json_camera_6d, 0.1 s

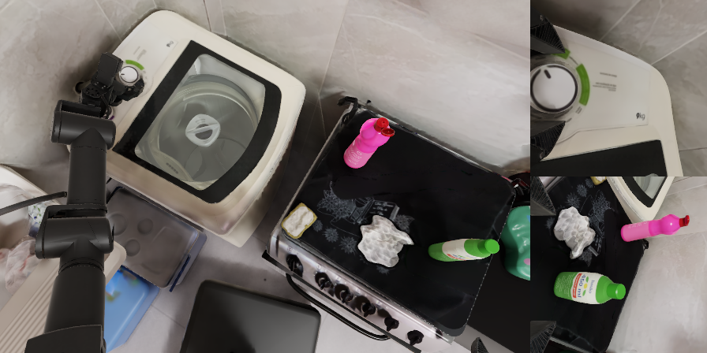R 452 288 596, -6 -63 78, 100 -8 1, 108. L -429 -321 984, 7 -60 80, 86 44 26, 78. Camera 899, 0 -28 -96
{"right": {"position": [0.452, 0.288, 0.596], "rotation": [-0.057, -0.774, -0.630, 0.996, -0.085, 0.013], "gripper": 0.108}, "left": {"position": [-0.429, -0.321, 0.984], "rotation": [0.506, -0.666, -0.548, 0.860, 0.441, 0.257], "gripper": 0.078}}

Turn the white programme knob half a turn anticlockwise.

{"right": {"position": [0.452, 0.288, 0.596], "rotation": [-0.057, -0.774, -0.630, 0.996, -0.085, 0.013], "gripper": 0.108}, "left": {"position": [-0.429, -0.320, 0.983], "rotation": [0.506, -0.665, -0.548, 0.859, 0.441, 0.258], "gripper": 0.056}}
